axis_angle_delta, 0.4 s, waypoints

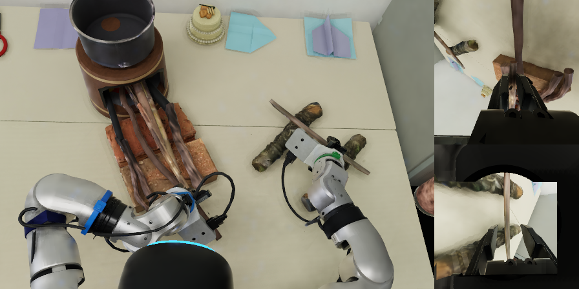R 411 -289 82, 72 -20 -66, 54 -43 72, 42. L 265 4 103, 50 -20 -84, -45 77 -45, 11. Camera 6 -10 847, 45 -4 -89, 6 -100 7

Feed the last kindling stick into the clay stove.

right position: 0.1 -0.2 0.2; rotation: -0.54 -0.61 -0.57 0.7; gripper: 4.3
left position: 0.0 0.0 -0.1; gripper: 0.0
